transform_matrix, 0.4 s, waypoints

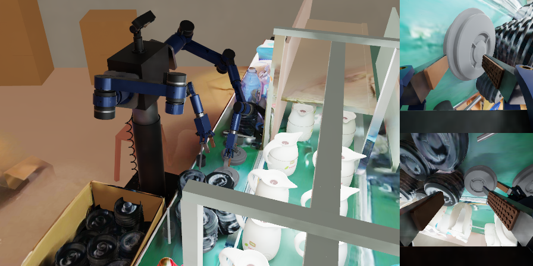R 372 -89 205, 40 -23 -89, 6 97 -23, 71. L 442 -23 63, 1 -57 -82, 2 -82 57, 56. Base. Camera 819 -1443 1283, -29 77 -56, 94 35 0
right matrix: -0.914 0.063 0.400 0.372 -0.035 0.972 -0.232 -0.089 -0.403 -0.226 -0.887 0.205; gripper: 0.071
left matrix: 1.000 0.023 0.010 0.442 0.024 -0.819 -0.574 -0.023 -0.005 0.574 -0.819 0.063; gripper: 0.056
base: 0.000 0.000 0.000

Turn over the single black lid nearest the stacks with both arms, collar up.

right matrix: -0.916 0.054 0.398 0.372 -0.036 0.976 -0.215 -0.089 -0.400 -0.212 -0.892 0.205
left matrix: 1.000 0.023 0.010 0.442 0.024 -0.819 -0.574 -0.023 -0.005 0.574 -0.819 0.093; gripper: 0.047
base: 0.000 0.000 -0.001
